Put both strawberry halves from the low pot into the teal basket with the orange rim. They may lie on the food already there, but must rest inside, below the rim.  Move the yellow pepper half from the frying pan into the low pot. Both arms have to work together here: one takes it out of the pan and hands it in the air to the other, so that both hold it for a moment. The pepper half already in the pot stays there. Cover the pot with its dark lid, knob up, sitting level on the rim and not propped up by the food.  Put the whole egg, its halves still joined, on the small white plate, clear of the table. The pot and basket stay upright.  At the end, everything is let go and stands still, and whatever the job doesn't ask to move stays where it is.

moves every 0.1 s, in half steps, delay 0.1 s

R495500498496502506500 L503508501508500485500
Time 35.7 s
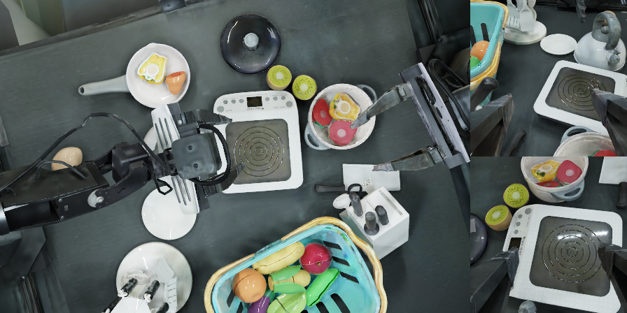C588 R503664261578556527528506404062 L549661258413524458455495589062

R493500499496500511500 L503508501508500485500
R488494503496498520500 L500504500512500479500
R469476505500496520500 L496498497514500474500
R448464507503498521500 L497498499518498467500
R434456509503498516500 L498494496518492476500
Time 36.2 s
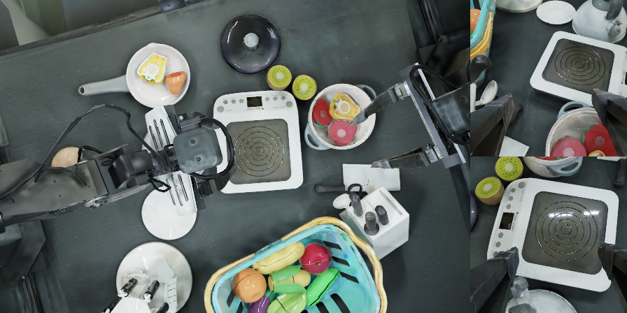C588 R498667259570567523530501405062 L550665260419544462456495589062

R458462509503498505500 L497492495510486489500
R450470506498496505500 L497496499505484491500
R465480501 L493490499497486495500
R472482502 L491486495493488494500
R456486501497498508500 L492486493495484494500
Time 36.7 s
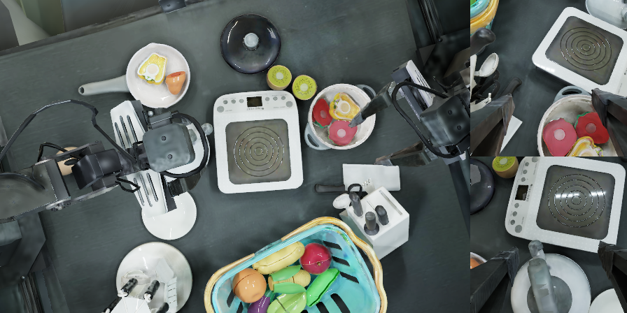C588 R488661260564573524532503405062 L551667260428556459444488582062

R432484501495496513500 L494494496504474494500
R440484504494494511500 L493492499503478496500
R436490501494494511500 L492494502505478496500
R428494498493494514500 L494498501508470494500
R440494499496496511500 L492496502506474495500
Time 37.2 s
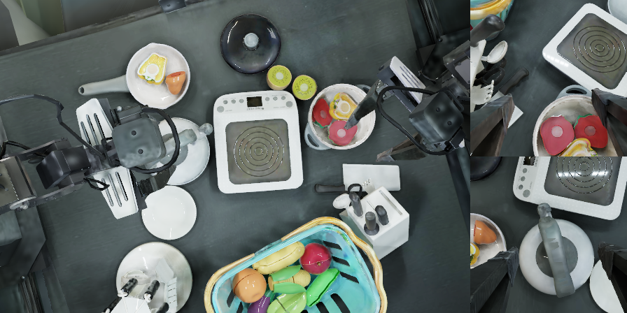C588 R475660259556580523534502406062 L551669260440562450429487569062

R438500500494496511500 L490498507506476495500
R428504498493496512500 L493500508509470496500
R440504499493496510500 L494498507507476497500
R437506498494494511500 L492500511509474496500
R429512496493494514500 L492504511512468497500
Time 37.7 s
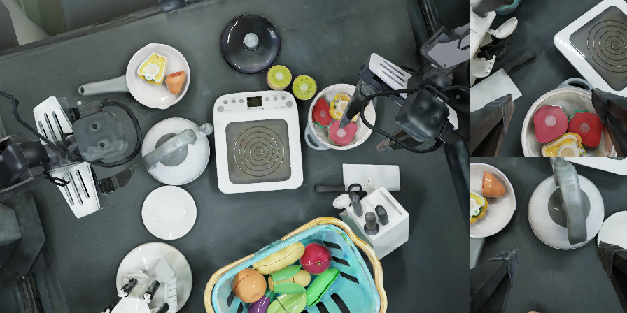C588 R461661259548586520538501407062 L551671263454569444416487553062

R439510498495496513500 L493502508508474498500
R437514498493496514500 L491504513510474498500
R431520495492496515500 L491506513512470497500
R445518495493496512500 L491502513510476498500
R444524493493494512500 L491502513510474498500
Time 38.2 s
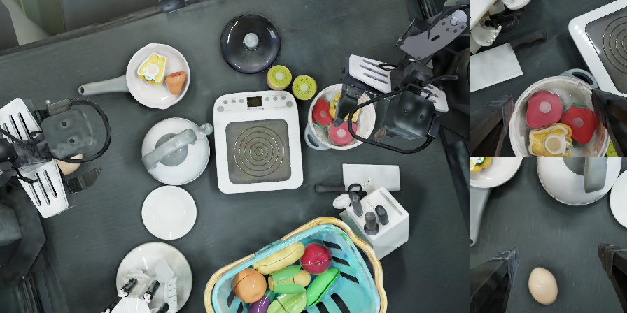C588 R446664258537591517541501409062 L551675266470576442406487532062

R439534487492494515500 L492506515512468497500
R449528491493494514500 L493504512509474496500
R448534489493496514500 L492502511509474496500
R449538486493496514500 L492500511510472498500
R453536489493496512500 L491498509511474499500
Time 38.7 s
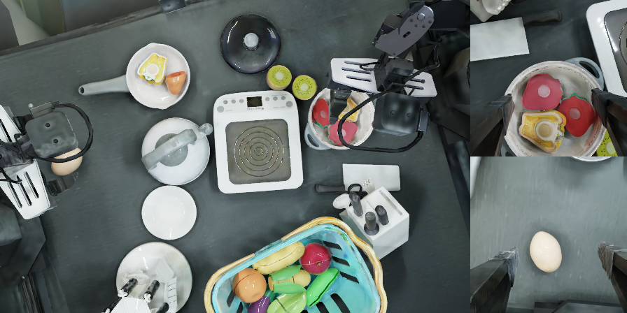C588 R435670255527595514544500410062 L550678269486582444401490511062

R462532489494496511500 L494498507511472499500
R468528493495498509500 L494500505510470498500
R474524492495498509500 L495500504510470498500
R477522493494498507500 L494498505510470498500
R481518493496498506500 L494500505512470497500
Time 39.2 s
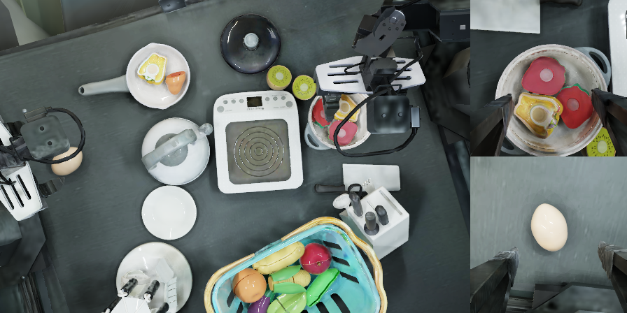C588 R427676253520597511546500411062 L550681272500587450401494490062

R482516495498498505500 L494500505510470498500
R485514496498498505500 L494498505510472498500
R488512497 L494496505511474499500
R488514497497498504500 L494498505510472498500
R488510499 L495496503506478499500
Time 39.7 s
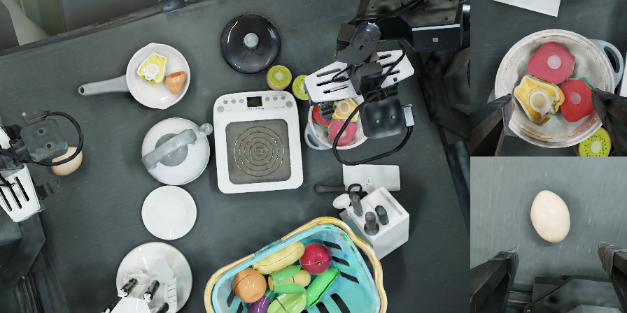C588 R424679252517598509547501412062 L550683275513590459404501471062

R493508499 L495492498503486501500
R496504502 L494490496502494504500
L495488494
L495488494
L495488494
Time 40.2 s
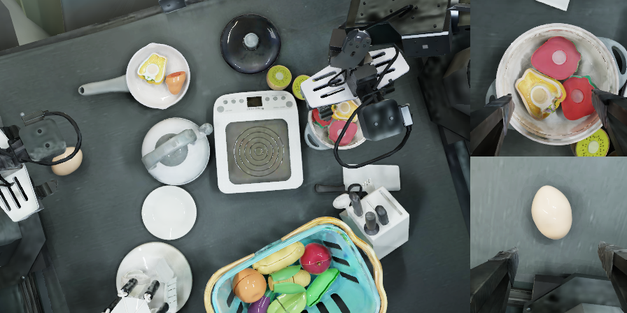C588 R423680252516598509548501412062 L549684275517591463407503464062

L496488495
L496490497
L499494498
hold
hold
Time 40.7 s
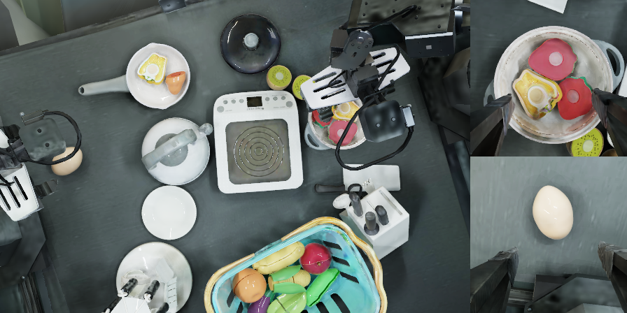C588 R423680252516598509548501412062 L549682275516591463407501463062

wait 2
R504518500498484501500 L503516496503502501500
R507536501498470501500 L503530492507504501500
R512550501500464500500 L507550486511508499500
R514552502501470502500 L513560485513510499500
R509536500501482502500 L513548490510508498500
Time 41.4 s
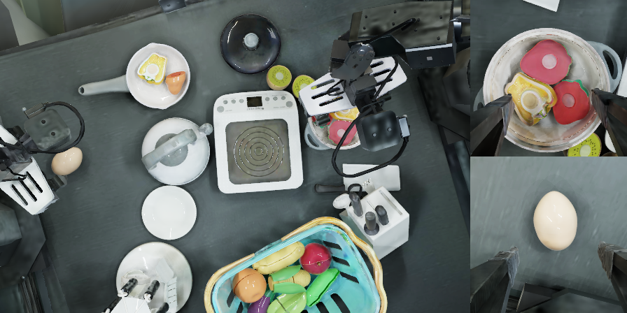C588 R424687253513598511564500423062 L548687273512593466406500466062

R507532501502494499500 L514542491508506498500
R507532501 L514542496505504497500
R505524502 L514534496
R504520500 L513528499
R504520500 L514524498
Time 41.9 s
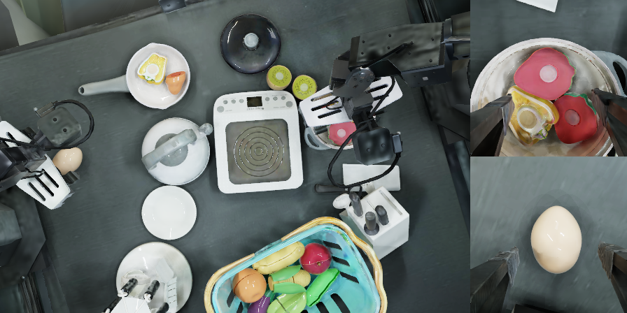C588 R425694254513598512568500427062 L548693271510595470405500469062

R504520500 L513524499
R504514498 L511518499
R503512496 L513518499
R503514496 L513518499
R504516498 L513520499
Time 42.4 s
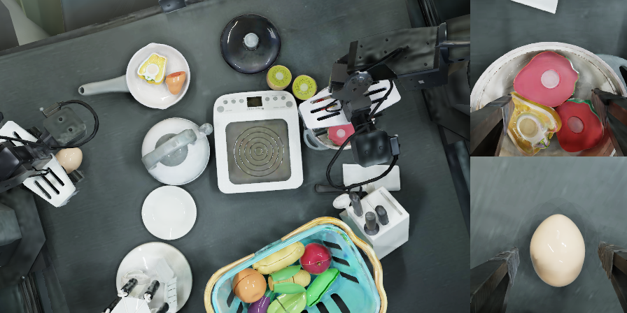C588 R426697254513598512568500427062 L549696270510595470405501470062

R504516498 L513520499
R504510498 L513518499
R501504497 L513514500
R500502496 L512512503
R500502496 L512510501
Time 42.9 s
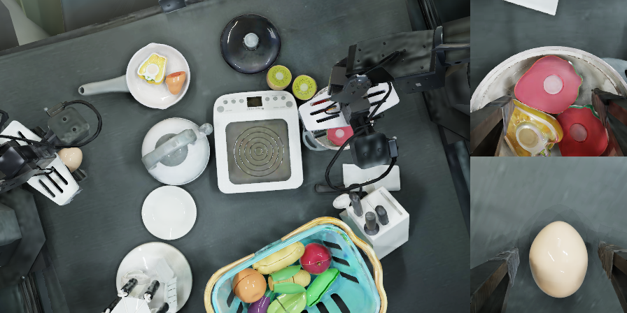C588 R426699255513598512568500427062 L549697270510595470405501470062

R500500496 L512510501
R503500496 L512510501
L510508502
L505504502
L505504502
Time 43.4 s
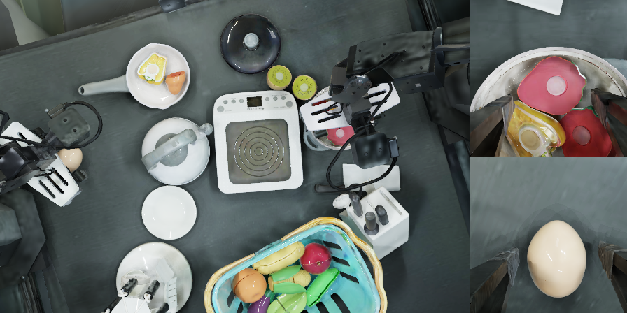C588 R426700254513598512568500426062 L550698270511595470405502470062

L503502501
hold
R498500501 L502508499503498501492
R497502499 L502512499504496503492
R496502500 L501512497504494505495
L499506498502496504500
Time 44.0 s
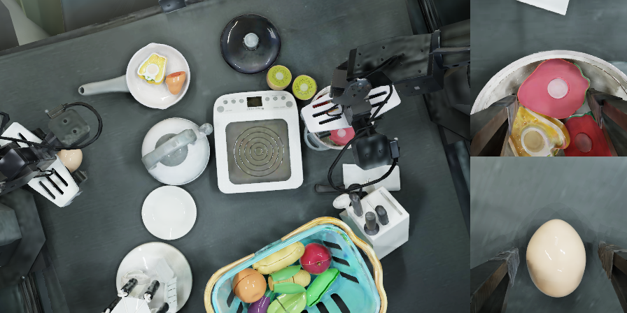C588 R426700254513598512568500426062 L551700270512595471405502468055

hold
hold
hold
hold
hold
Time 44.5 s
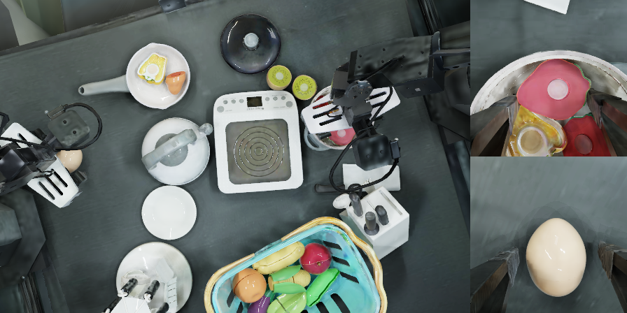C588 R426700254513598512567500426062 L550700270511595472405501467054

hold
hold
hold
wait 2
R499500498500500500473 L500500500500500500460
R500500500500500500473 L500500500500500500460
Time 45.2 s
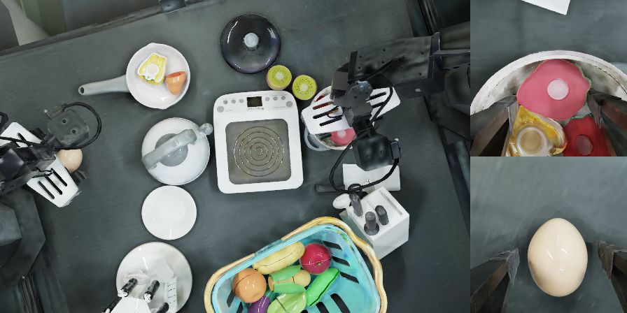C588 R426700254513598512568500426056 L551700270511595472406501467053

R499500498498500501484 L500500500500500500461
R500500500500500500492 L500500500500500500461
R500500500500500500492 L500500500500500500461
R500500500500500500492
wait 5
R500492500 L498486501
R499484498 L499474503
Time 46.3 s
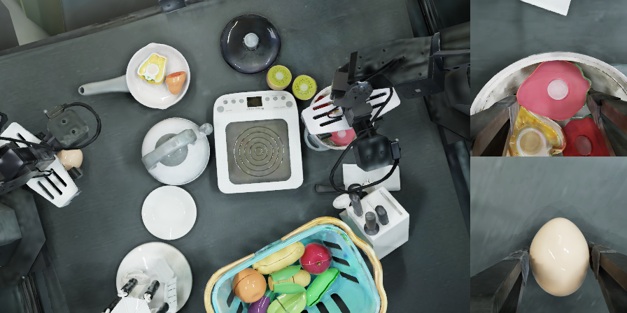C588 R425700254513598512568500426043 L551700270511595472406501467053

R499476498 L494452507
R500470500 L486434509
R504462500 L471424494500510504490
R506456499 L459422479500518504490
R508458498 L457426474501520506490
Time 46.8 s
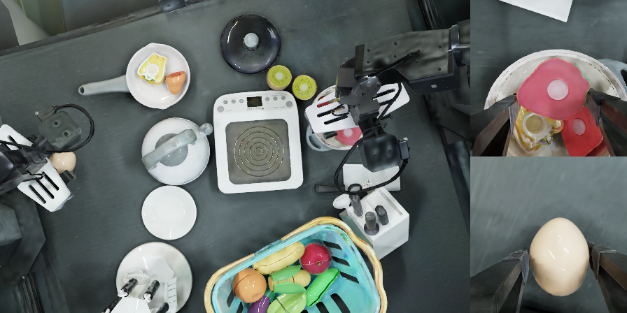C588 R424695252512599511568500427043 L551691269513595472405503469053

R523464493502498499490 L453434460499520507490
R539470488502496499490 L448438451499522507490
R547474482502496499490 L446440446498524505490
R550482483 L445444444498524505490
R551488483502498499490 L444444442498526505490
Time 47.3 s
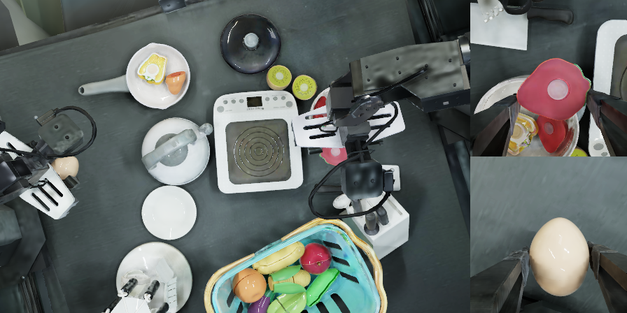C588 R429689249512599512572500430043 L543679259507595470401503487053

R551490483502498499490 L442444443498526505490
R556492483502496499490 L442444443498526505490
R556492483502496499490 L444444442498526505490
R556494483502496499490 L443444440498526505490
R555494481502496499490 L449448433499526507490
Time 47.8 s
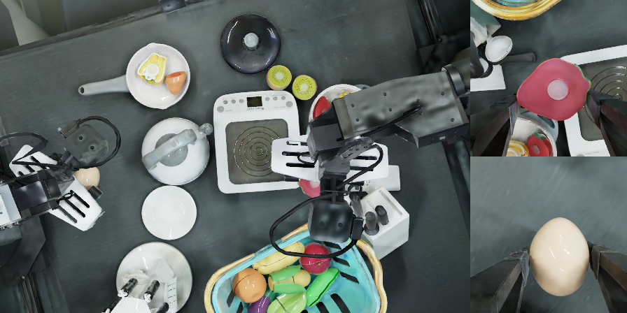C588 R438688245511599512575500434043 L533670247501595470400503507053

R557494480 L452452430497528508490
R557494480501498497490 L454454426497526508490
R555494481502496499490 L460462424496526506490
R556494483504494498490 L463468420496528506490
R557494480 L466468419497528508490
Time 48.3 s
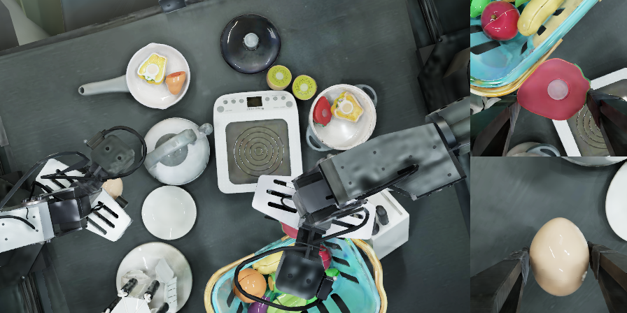C588 R449688240510599513579500439043 L526665231495595471404503528053

R556492478501498497490 L470472417497526508490
R554494479501496497490 L472474416495526509490
R554494479501494497490 L472476416495526509490
R555494476 L474474415495526509490
R556492478502496499490 L474472415495526509490
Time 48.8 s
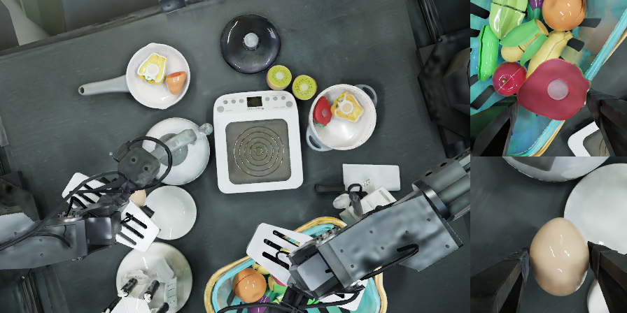C588 R459688236509599514582500443043 L523664213488596473412503548053

R551492481 L475470423495522509490
R539492484501498497490 L478470444495516509490
R533492487 L479470455495514509490
R530492488501498497490 L479470459495514509490
R528492489 L480468463495512509490
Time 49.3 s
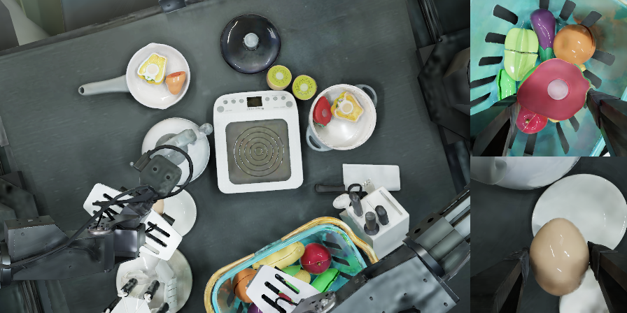C588 R466688233509599514584500446043 L521665200484596476420502560053

R524494489 L482470466494510507490
R522492490 L483468473494508507490
R521492492501500497490 L483468477494508507490
R521492492 L484468479493508510490
R518492492 L485468478495508509490
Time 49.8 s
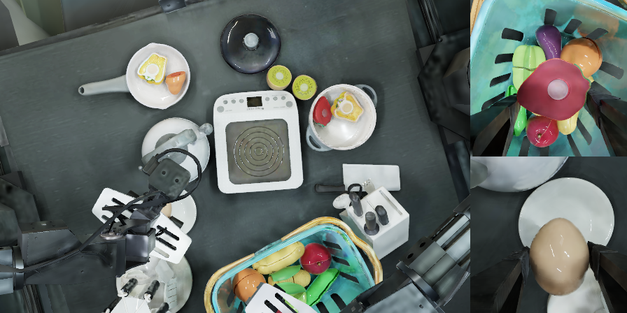C588 R469688232508599514585500447043 L520665194482596477424501565053

R518492492 L484466479493508508490
R516492492 L485468483494506507490
R515492495 L486466489494504507490
R514492496 L486466493493502508490
R510492498 L489466494493502508490
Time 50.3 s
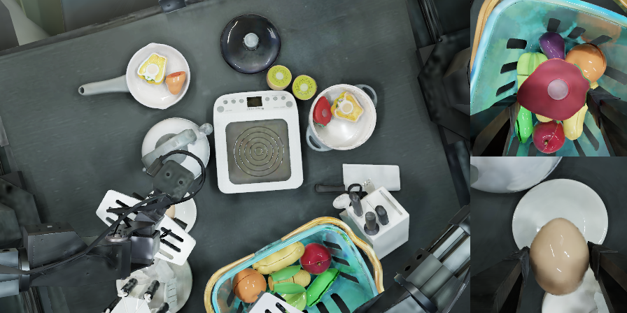C588 R471688231508599514585500447043 L519665191481596478426501567053

R509492496 L487466495493502508490
R509492496 L486466498494502507490
R509492496 L488468497494502507490
R505496497 L491474500496502506490
R503496501 L496482500
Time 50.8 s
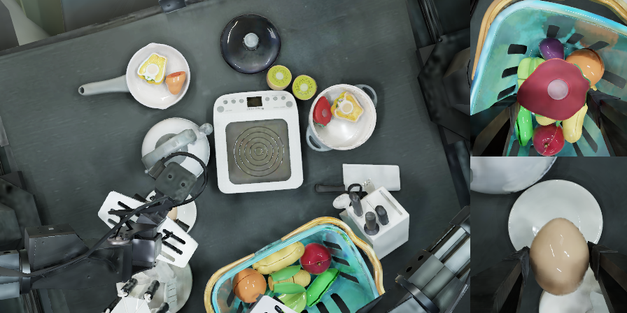C588 R472688231509599514585500447043 L518663191479595477426501567053

L496486502
L498490501
L500496500
hold
hold
